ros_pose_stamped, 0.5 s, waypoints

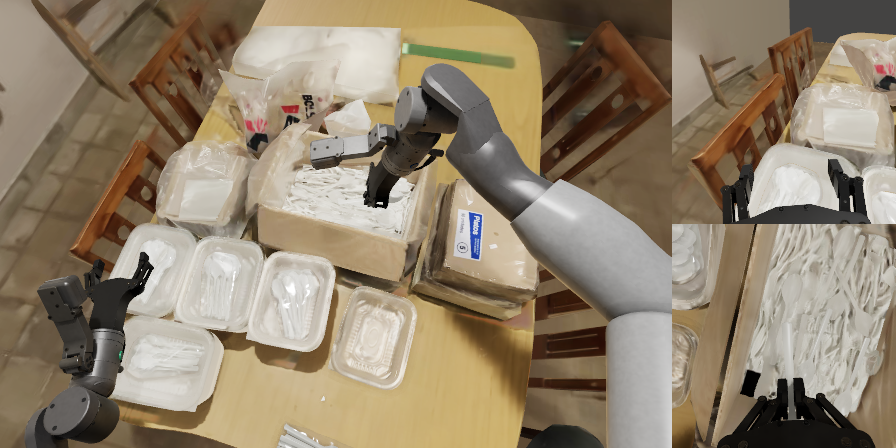R 544 -256 181, 10 22 -97, 96 -29 3, 6. L 574 209 176, 95 -16 -25, -16 -99 2, 72. Camera 251 -87 803, 39 -14 -91, -33 -94 0
right_pose: {position: {x: 0.5439, y: -0.2562, z: 0.1814}, orientation: {x: -0.797, y: -0.592, z: -0.105, w: 0.057}}
right_gripper: {position: 0.0059}
left_pose: {position: {x: 0.5744, y: 0.2093, z: 0.1764}, orientation: {x: 0.789, y: -0.057, z: 0.609, w: 0.058}}
left_gripper: {position: 0.0724}

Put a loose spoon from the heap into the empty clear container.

right_pose: {position: {x: 0.4234, y: -0.2080, z: 0.1769}, orientation: {x: -0.617, y: -0.773, z: -0.102, w: 0.108}}
right_gripper: {position: 0.0000}
